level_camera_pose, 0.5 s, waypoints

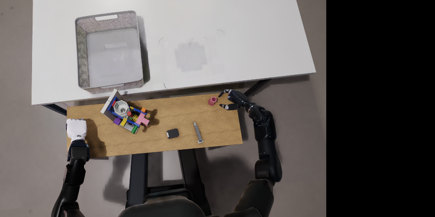R 270 1105 292, -92 39 -4, -4 -1 100, 35, tips -55 87 161, -59 140 173, -48 91 112, -66 101 104, -85 106 97. L -394 1086 148, -40 91 1, 4 0 100, 55, tips -5 85 164, -6 160 170, 13 109 112, 26 107 111, 47 108 113. Camera 1061, -1 97 22, 100 1 0
R567776323408539496496499600035t500500500i500500500m500500500r500500500l500500500 L402772287460591501504500600055t500500500i500500500m500500500r500500500l500500500

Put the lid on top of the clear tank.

R567776323408539495495499600041t500501500i500499500 L401768288459591503504499600009
